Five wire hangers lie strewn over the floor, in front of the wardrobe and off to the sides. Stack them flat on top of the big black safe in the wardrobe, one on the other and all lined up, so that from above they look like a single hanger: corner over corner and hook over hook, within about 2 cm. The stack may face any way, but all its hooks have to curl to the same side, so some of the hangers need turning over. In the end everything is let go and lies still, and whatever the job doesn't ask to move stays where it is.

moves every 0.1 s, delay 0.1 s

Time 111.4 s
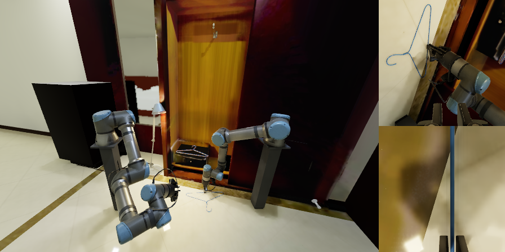C521 R547795524500600500506500400010 L487686428539561569483431571017

hold
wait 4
R501501499
hold
hold
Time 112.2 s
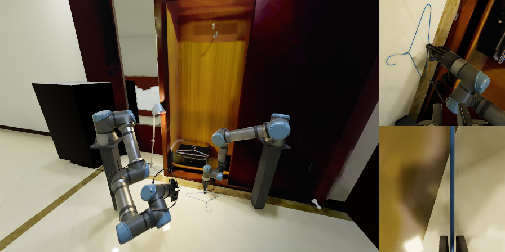C521 R547795524500600500506500400010 L487686428539561569483431571017

hold
hold
R500500500500500500489
R500500500500500500489
R500500500500500500490
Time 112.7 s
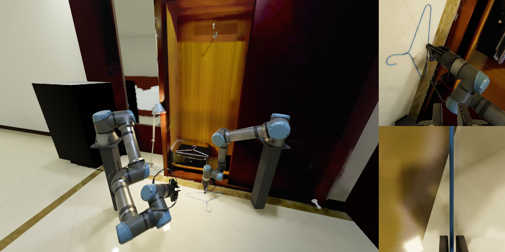C521 R547795524500600500506500400003 L487686428539561569483431571017

hold
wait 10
R500484500
R500468500
R498447501
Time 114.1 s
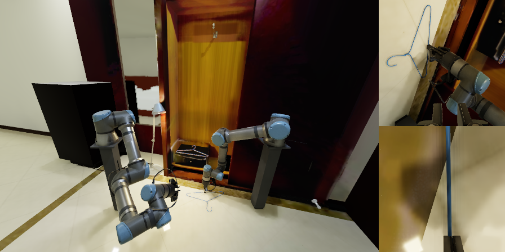C521 R548791523501600500506500400003 L487686428539561569483431571017

R497438502
R497457502
R497481502
R498499502
